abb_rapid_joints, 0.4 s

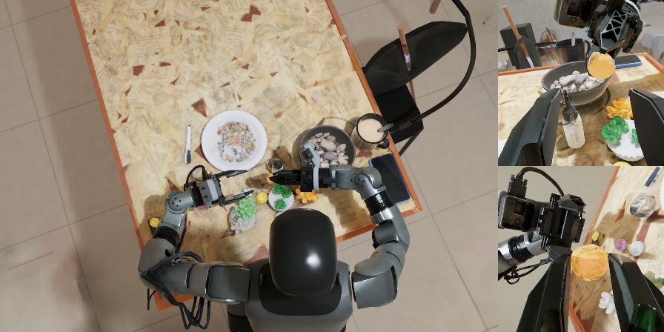R joints -48 -29 22 10 81 59 33, 256 43 148, 3 99 -15, 45 -15 -88, 23. L joints -19 65 -37 10 -60 -42 -58, 243 112 148, 30 -95 3, -94 -30 -15, 45. Camera -29 98 1311, 26 1 -97, 2 -100 0
T_ROB_R: MoveAbsJ [-48.3,-28.8,22.5,10.4,81.4,59.0,32.9], vmax, fine, tool0;
T_ROB_R: g_MoveTo 23.4;
T_ROB_L: MoveAbsJ [-18.8,64.9,-37.5,10.4,-60.3,-42.0,-57.8], vmax, fine, tool0;
T_ROB_L: g_MoveTo 44.8;

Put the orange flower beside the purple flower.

T_ROB_R: MoveAbsJ [-50.6,-26.0,25.4,29.0,79.2,56.4,66.4], vmax, fine, tool0;
T_ROB_R: g_MoveTo 0.0;
T_ROB_L: MoveAbsJ [-31.0,41.6,-33.5,27.0,-64.7,-48.0,-79.8], vmax, fine, tool0;
T_ROB_L: g_MoveTo 45.4;
